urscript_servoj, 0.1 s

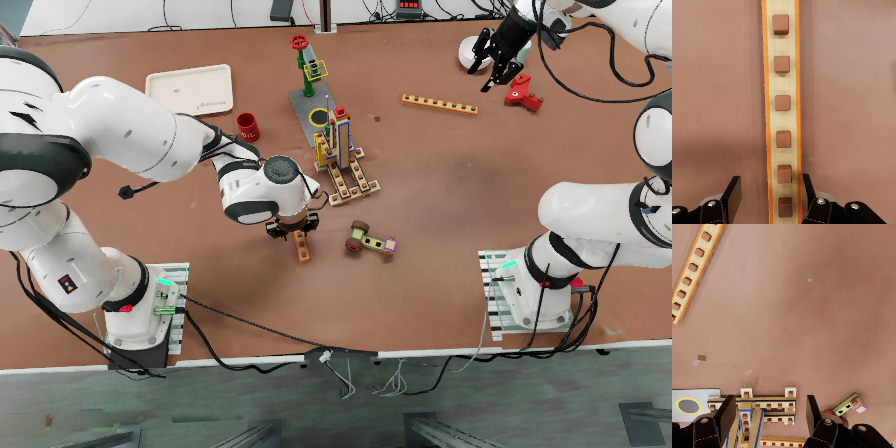R joints -28 -18 34 -131 31 106 65, 422 -375 303, -14 33 -93, -95 -30 4, 63. L joints -52 12 -18 -148 8 158 -87, 137 114 38, 1 2 -100, 17 -99 -1, 54. Camera -257 11 1030, 39 -1 -92, -5 -100 -1
servoj([-0.4926, -0.3065, 0.5889, -2.2937, 0.5482, 1.8571, 1.1291]) # right
rq_move(76) # right
servoj([-0.9004, 0.2007, -0.3129, -2.5847, 0.1406, 2.7508, -1.5128]) # left
rq_move(100) # left

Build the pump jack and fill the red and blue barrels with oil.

rq_move(78) # right
servoj([-0.9097, 0.2767, -0.2976, -2.5477, 0.1603, 2.7943, -1.5241]) # left
